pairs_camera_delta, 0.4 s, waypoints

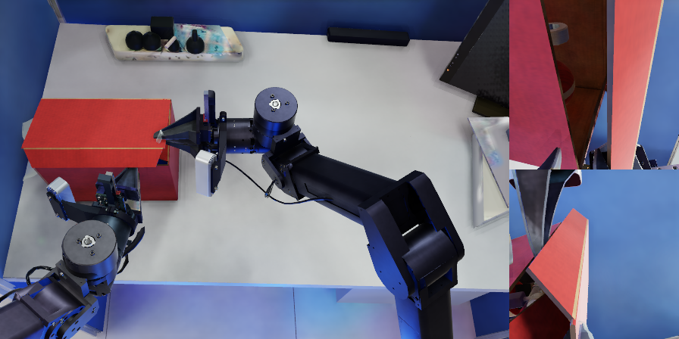R -145 -53 760, -100 1 -7, 5 -69 -72, 3. L -189 7 756, 14 -78 62, 8 -61 -79, 22. Camera 868, 5 -43 -90

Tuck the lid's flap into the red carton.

R: position x=+0 y=-2 z=+3 rotation rx=-0.1 ry=+0.5 rz=+0.4 grip=-3 | L: position x=-2 y=+14 z=-9 rotation rx=-0.9 ry=-0.2 rz=-0.1 grip=+1
